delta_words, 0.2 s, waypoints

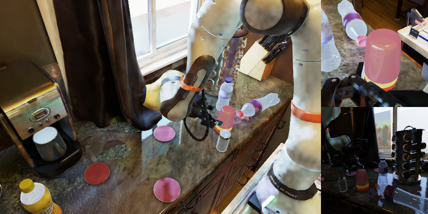R 245 653 680, 89 44 13, 14 1 -99, 88. Camera 749, 0 66 75, 100 0 0

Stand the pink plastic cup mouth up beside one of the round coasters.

R left 3 up 11 away 10 tipnear 1 ccw 2 tipright 1
